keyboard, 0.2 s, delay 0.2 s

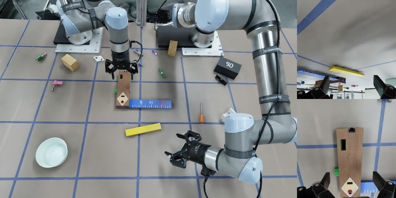R -91 723 537, 1 98 -18, 100 -1 0, 87. L 129 738 223, -63 64 43, -57 0 -82, 87. Camera 803, 4 86 51, 100 -5 0

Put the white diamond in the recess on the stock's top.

R> a4 w2 e3
